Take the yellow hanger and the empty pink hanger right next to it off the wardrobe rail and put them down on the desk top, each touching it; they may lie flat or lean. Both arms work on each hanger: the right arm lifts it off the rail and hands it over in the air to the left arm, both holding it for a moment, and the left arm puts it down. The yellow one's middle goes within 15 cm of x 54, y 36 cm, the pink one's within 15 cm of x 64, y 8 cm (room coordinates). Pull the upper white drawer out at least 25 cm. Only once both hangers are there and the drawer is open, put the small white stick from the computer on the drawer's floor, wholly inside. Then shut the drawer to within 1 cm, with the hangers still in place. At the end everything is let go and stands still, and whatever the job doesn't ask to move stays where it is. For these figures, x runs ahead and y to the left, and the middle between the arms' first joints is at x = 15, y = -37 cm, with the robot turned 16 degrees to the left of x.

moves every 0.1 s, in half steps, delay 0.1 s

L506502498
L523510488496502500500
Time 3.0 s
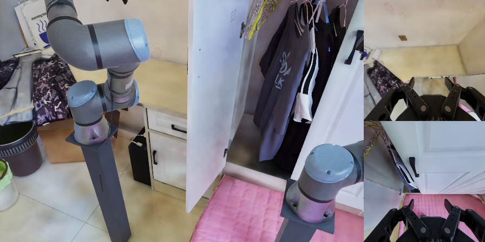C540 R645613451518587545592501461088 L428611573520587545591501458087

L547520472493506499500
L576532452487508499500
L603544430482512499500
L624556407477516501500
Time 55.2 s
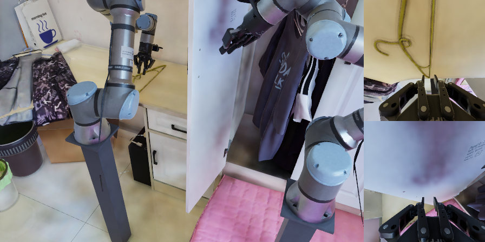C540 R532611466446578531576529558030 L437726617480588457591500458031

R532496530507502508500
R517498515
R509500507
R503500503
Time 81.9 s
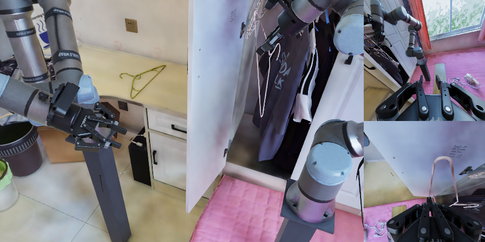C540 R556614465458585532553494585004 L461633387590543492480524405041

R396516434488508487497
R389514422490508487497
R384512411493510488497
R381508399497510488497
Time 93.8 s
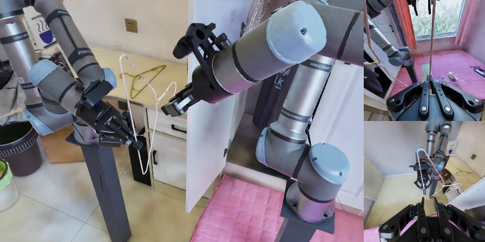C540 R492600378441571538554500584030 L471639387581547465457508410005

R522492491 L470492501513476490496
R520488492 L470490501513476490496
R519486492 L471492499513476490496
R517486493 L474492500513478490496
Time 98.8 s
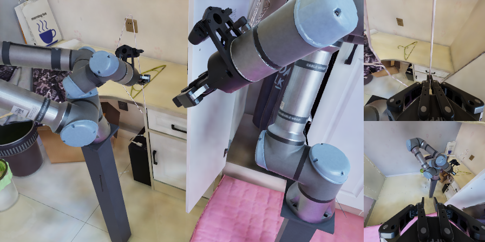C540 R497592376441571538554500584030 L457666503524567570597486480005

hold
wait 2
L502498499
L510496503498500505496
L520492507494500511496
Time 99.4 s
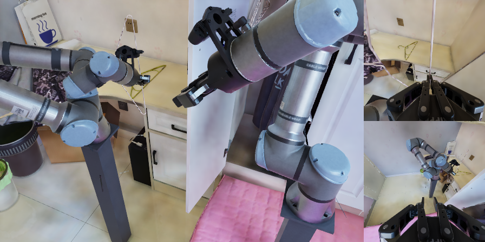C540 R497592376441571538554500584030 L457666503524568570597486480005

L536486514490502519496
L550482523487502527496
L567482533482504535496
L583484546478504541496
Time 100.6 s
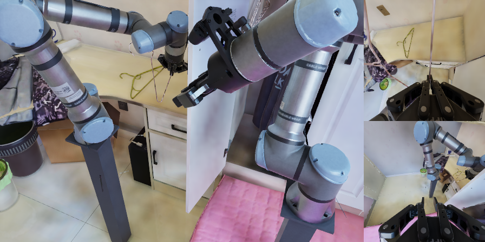C540 R497592376441571538554500584030 L488669526488591541593525472005

L587600650445504524496
L573616658446502520496
L560634663443500514496
L550658681437500510496
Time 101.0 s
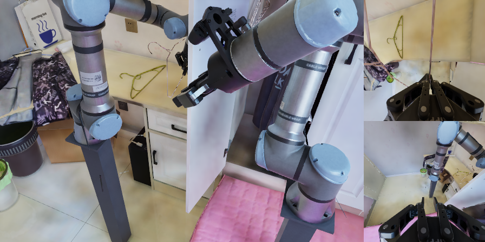C540 R497592376441571538554500584030 L501684548475596514588528463005

L538680690434498507496
L523644648450498503496
L510652643450496499496
L498656634451496496496
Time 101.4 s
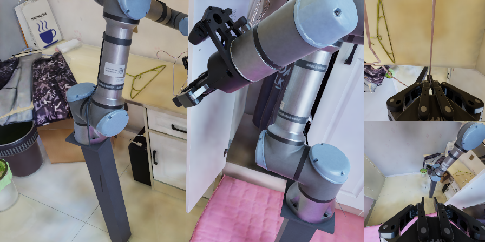C540 R497592376441571538554500584030 L505703568472596490588521457005

L488666635450494494496
L479670629451494492496
L474662616455492490496
L473644597463492489496
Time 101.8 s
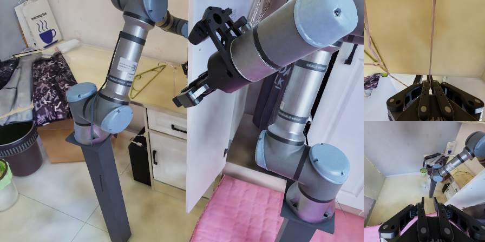C540 R497592376441571538554500584030 L504720582474593473589512456005

L474618575469494489496
L481586553479494491496
L488556533487496494496
L493532520492498497496
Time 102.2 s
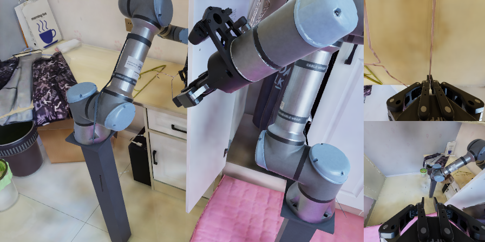C540 R497592376441571538554500584030 L501735592479589460590502457005

L497516510
L499506507
hold
hold
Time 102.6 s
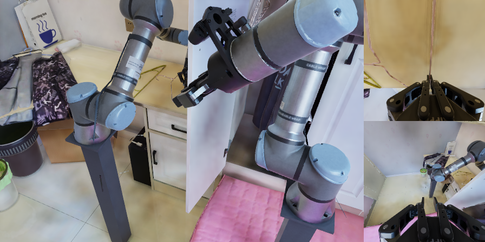C540 R497592376441571538554500584030 L500738594480588457591501458005

hold
L503504501
L502510499
L502514499
L500518500
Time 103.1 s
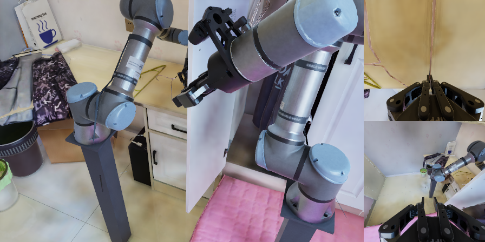C540 R497592376441571538554500584030 L500739594480588457591500458005

L499520498
L499522498
L499522498
L499522498
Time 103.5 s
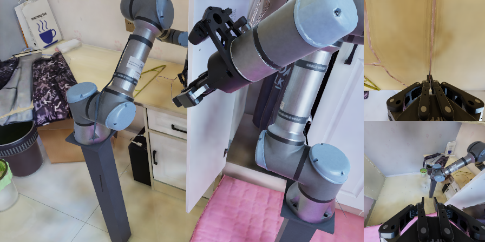C540 R497592376441571538554500584030 L501741594480588457591500458005

L499522498
L499522498
L499518498
L499512498
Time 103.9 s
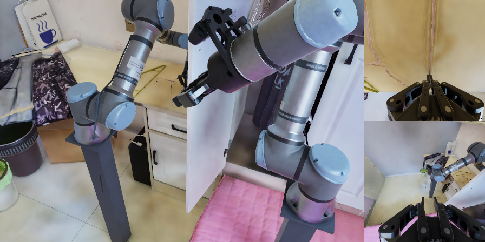C540 R497592376441571538554500584030 L501744594480588457591500458005

L499508498500500500526
L499504498500500500526
L499502498500500500526
L499500498500500500526
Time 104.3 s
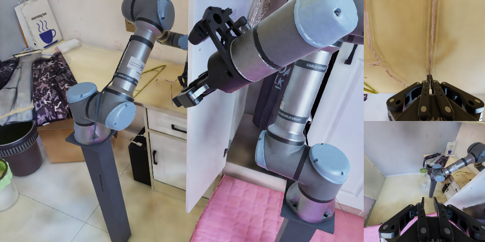C540 R497592376441571538554500584030 L500745594480588457591500458010

L499500498500500500515
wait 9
L500486500
L500474500
L500470500
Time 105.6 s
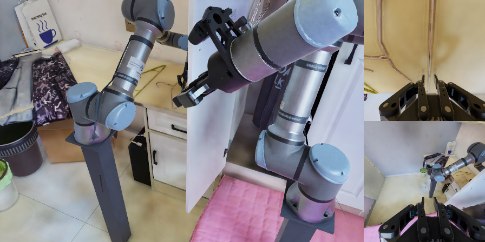C540 R497592376441571538554500584030 L500744594480588457591500458031

L500464500
L500460500
L501462502
L501472502
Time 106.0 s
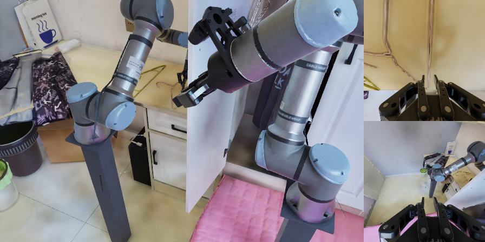C540 R497592376441571538554500584030 L500740594480588457591500458031

L501482502
L500490500
L500496500
hold
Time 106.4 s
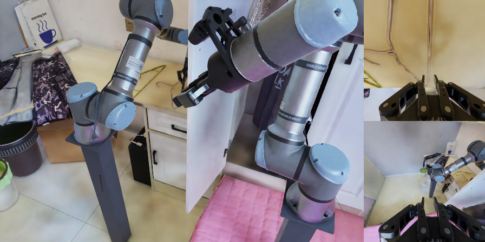C540 R497592376441571538554500584030 L500737594480588457591500458031

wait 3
L502502495500504500500
L505504481502512499500
L509508458505528496500
L511512426509546494500
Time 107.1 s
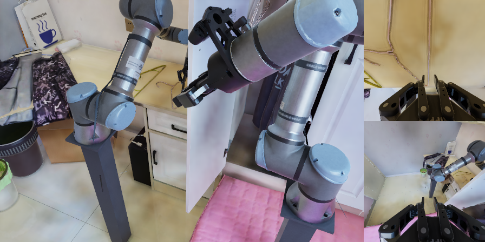C540 R497592376441571538554500584030 L501737593480588458590500457031

L513514398510564494500
L509514369514582492500
L503514343515598494500
L493510324517612493500
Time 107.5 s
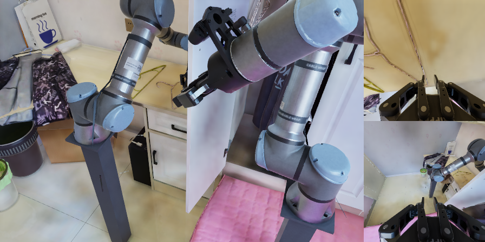C540 R497592376441571538554500584030 L502739582473591467577500436031

L478506308516624496500
L461498298517632500500
L442490293518636501500
L423482294517638506500
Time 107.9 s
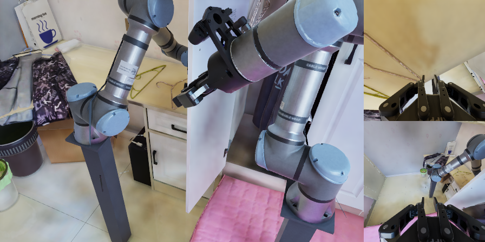C540 R497592376441571538554500584030 L500740560464593490537504407031

L405472299519636510500
L390464309519634514500
L377456325519628516500
L372450345520620518500
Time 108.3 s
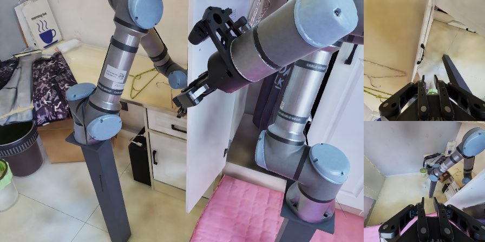C540 R497592376441571538554500584030 L491737536464592518481512403031

L370448365521608520500
L374448387519596520500
L385452408518580518500
L403458431515564516500
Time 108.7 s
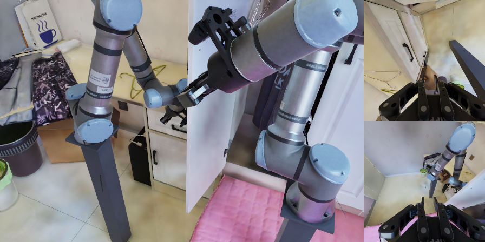C540 R497592376441571538554500584030 L476731519471587541438516423031

L427470452511546511500
L451480470507530508500
L472488483504516505500
L485494491502508504500
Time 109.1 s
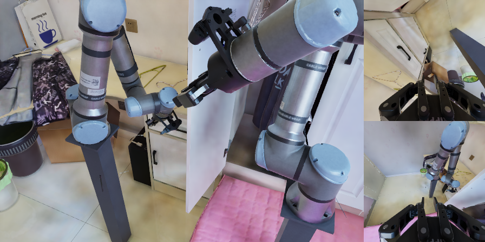C540 R497592376441571538554500584030 L466727512477583551422516439031

L492498497
L495500498
hold
hold
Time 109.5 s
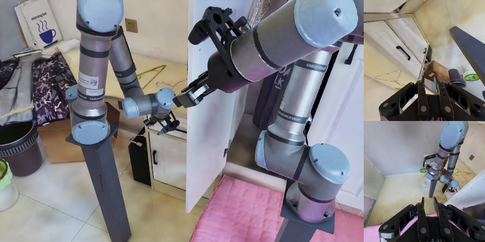C540 R497592376441571538554500584030 L465726511478582552421515441031

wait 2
L503502501501500497500
L513506506500498496500
L525514514501496491500
L541524520501494487500
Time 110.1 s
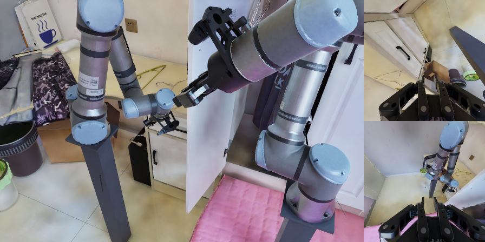C540 R497592376441571538554500584030 L465726511478582552421516441031

L556534531501492480500
L569544541500490474500
L581556551501488470500
L587564560501486465500
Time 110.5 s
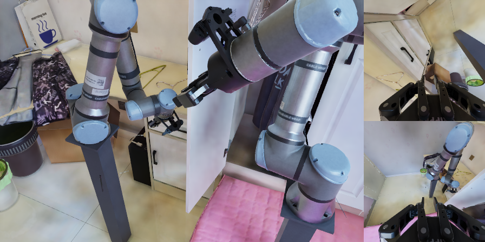C540 R497592376441571538554500584030 L472731515484584552424523439031

L592574568502484462500
L591580575503484460500
L586586579504484457500
L581590582505484455500
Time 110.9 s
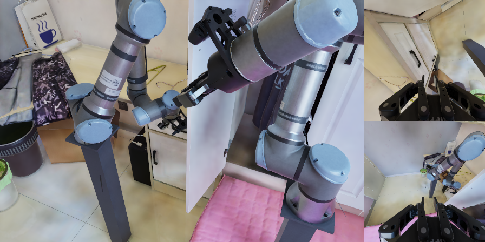C540 R497592376441571538554500584030 L482738522492585552432533435031

L570592582507484454500
L558594580509484453500
L546592576512484454500
L533588571512486454500
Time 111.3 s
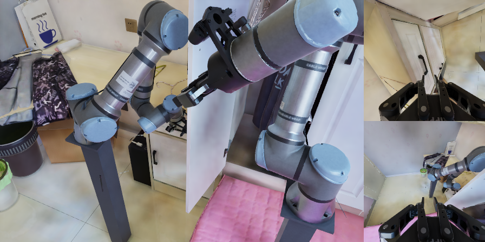C540 R497592376441571538554500584030 L491749532505584554444547432031

L521582563512486456500
L509574555511488459500
L499566546513490462500
L491558536512490467500
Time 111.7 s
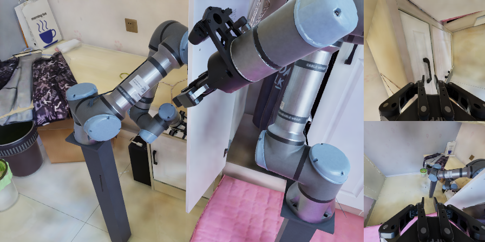C540 R497592376441571538554500584030 L494759540517579559458560432031

L488548529512492471500
L485540521510494477500
L484530515509496479500
L489522509507496484500
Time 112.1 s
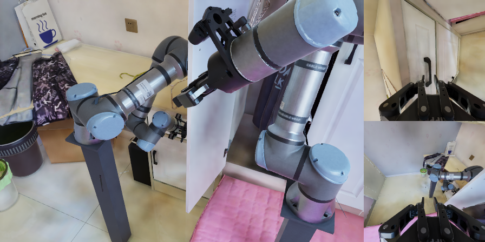C540 R497592376441571538554500584030 L493766544525573564469568434031

L491514506504498490500
L495508504502498495500
L497506503
L499504503
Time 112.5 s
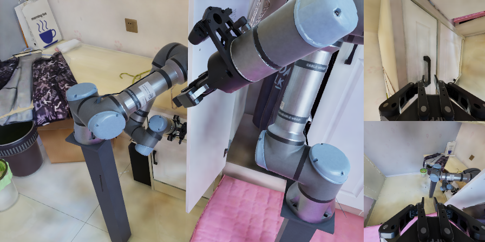C540 R497592376441571538554500584030 L492767544527571565472571435031

hold
hold
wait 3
L502506504500500500492
L503510507500500500492
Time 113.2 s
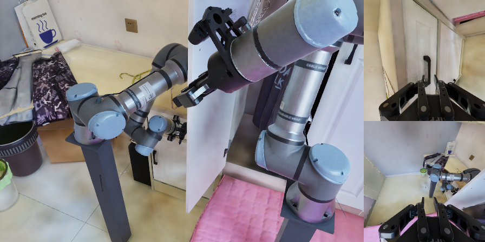C540 R497592376441571538554500584030 L492768545527571565473571435031

L505514511500500500492
L505516513
L505516513
L505516513
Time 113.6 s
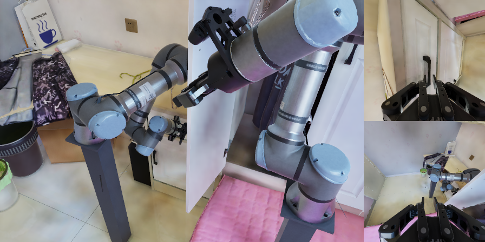C540 R497592376441571538554500584030 L492769546527571565473571435022

L505516511
L505514511
L502512510
L502512510
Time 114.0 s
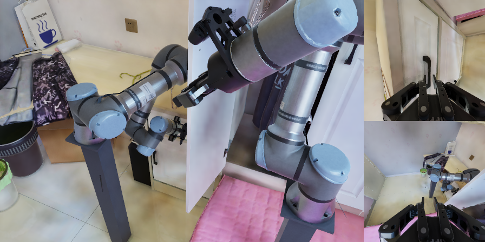C540 R497592376441571538554500584030 L493771547527571565473571435022

L501510508
L503508507
L502508506
L502506506
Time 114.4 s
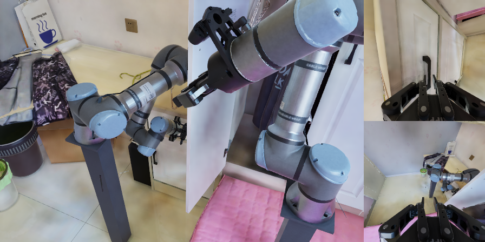C540 R497592376441571538554500584030 L493772548527571565473571435022

L502506506
L502506506
L502506506
L502506504
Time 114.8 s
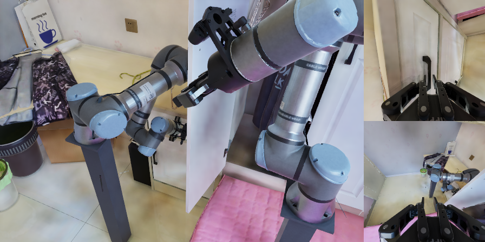C540 R497592376441571538554500584030 L493773549527571565473571435022

L502506504
L502506504
L502506504
L502506506
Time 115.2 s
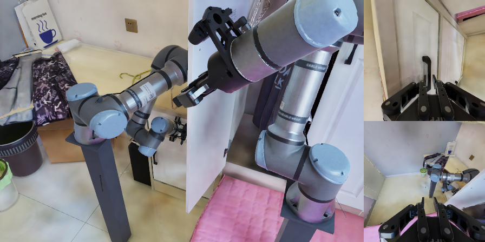C540 R497592376441571538554500584030 L494774550527571565473571435022

L502506506
L502506504
L501504502500500500478
L501502502500500500478
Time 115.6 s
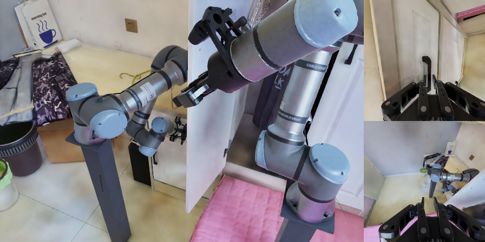C540 R497592376441571538554500584030 L494774550527571565473571435022

L500502500500500500478
hold
L500502500500500500490
L500502500500500500490
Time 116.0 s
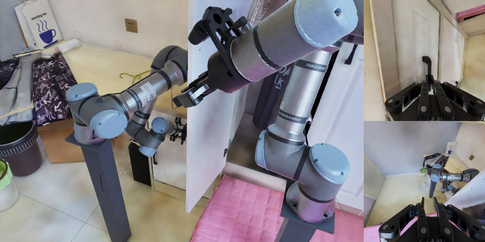C540 R497592376441571538554500584030 L494775550527570565473571435011

L500502500500500500490
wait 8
L495502489
L489502479
L487500473
L482502462
L481502458
L482502460
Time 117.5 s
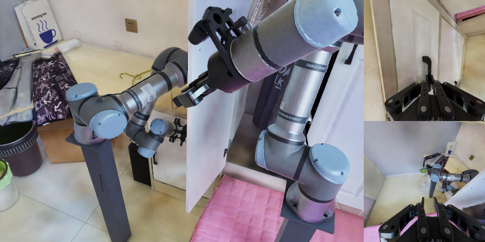C540 R497592376441571538554500584030 L493775547528570566473571435011

L481502458
L480502456
L482502460
L481502458
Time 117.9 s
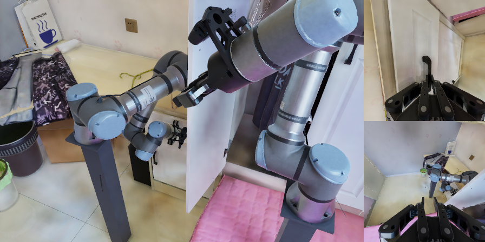C540 R497592376441571538554500584030 L491775543528570566473571435011

L480502456
L482502460
L481502458
L480502456
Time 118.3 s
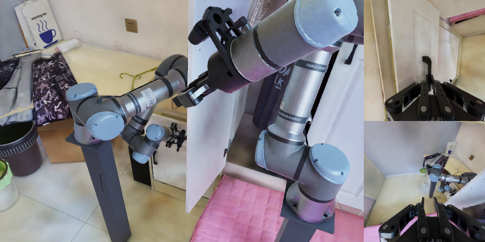C540 R497592376441571538554500584030 L489774539528570566473571435011

L482502460
L485502469499502503524
L489502479499502503524
L493502488499500503524
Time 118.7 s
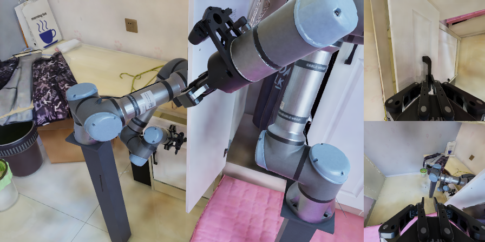C540 R497592376441571538554500584030 L487774534528570566473571435011

L494502491499500503524
L498498496500500500515
hold
hold
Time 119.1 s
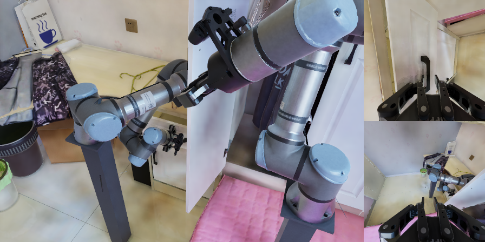C540 R497592376441571538554500584030 L486775533527571565472571435035

hold
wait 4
L499492492
L496484484496500502500
L497480482
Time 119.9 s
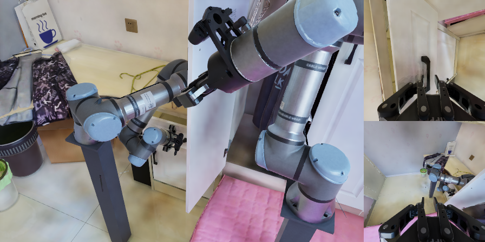C540 R497592376441571538554500584030 L486774533528571565472571435035

L507474480491500506500
L516474481486498508500
L522476485484498509500
L526476485480498510500
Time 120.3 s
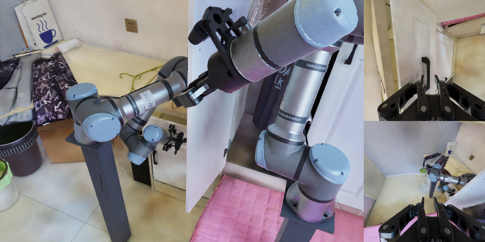C540 R497592376441571538554500584030 L487772531526573563471568433035

L531476485479498513500
L529478486481500512500
L530474488477500512500
L530470488475500512500
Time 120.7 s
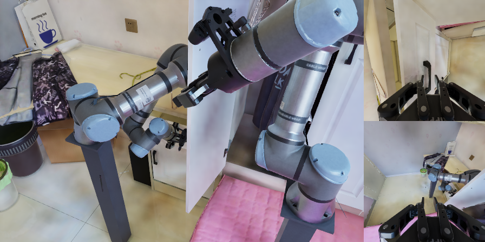C540 R497592376441571538554500584030 L491769529522580556468560426035

L526472489477500512500
L521466494474498511500
L516462496474498511500
L512464497476498510500
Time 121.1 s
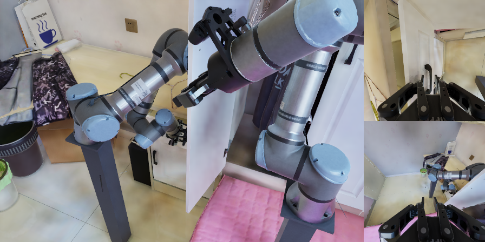C540 R497592376441571538554500584030 L494766528518586548466551421035

L508460499476500510500
L505458502475500508500
L503460503477500507500
L502458504475500508500
